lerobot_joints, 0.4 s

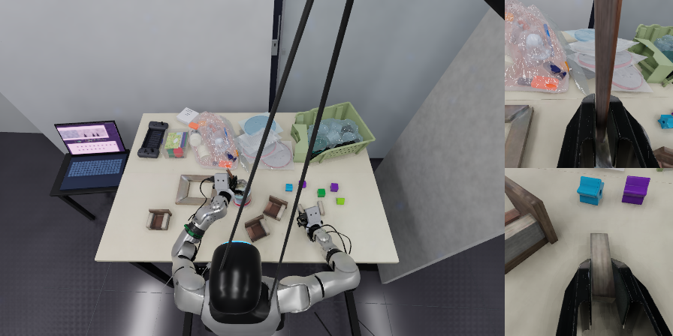R joints -35 -71 73 13 81 -23 5, 350 -233 16, 86 31 -41, 33 -94 -1, 17. L joints -53 30 -25 -3 -72 35 40, 432 46 162, 93 -26 -28, -19 -95 25, 7. Camera -97 -40 1034, 55 1 -84, 0 -100 -1
{"right_j1.pos": -34.8, "right_j2.pos": -71.5, "right_j3.pos": 72.6, "right_j4.pos": 13.3, "right_j5.pos": 81.1, "right_j6.pos": -22.7, "right_j7.pos": 5.3, "right_grip.pos": 21, "left_j1.pos": -53.0, "left_j2.pos": 30.0, "left_j3.pos": -25.4, "left_j4.pos": -2.8, "left_j5.pos": -72.2, "left_j6.pos": 34.9, "left_j7.pos": 40.1, "left_grip.pos": 9}

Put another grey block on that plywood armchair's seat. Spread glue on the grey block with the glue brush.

{"right_j1.pos": -38.6, "right_j2.pos": -76.7, "right_j3.pos": 71.5, "right_j4.pos": 6.4, "right_j5.pos": 82.7, "right_j6.pos": -17.7, "right_j7.pos": 2.1, "right_grip.pos": 0, "left_j1.pos": -57.0, "left_j2.pos": 31.5, "left_j3.pos": -21.9, "left_j4.pos": -4.4, "left_j5.pos": -78.1, "left_j6.pos": 40.3, "left_j7.pos": 44.3, "left_grip.pos": 0}
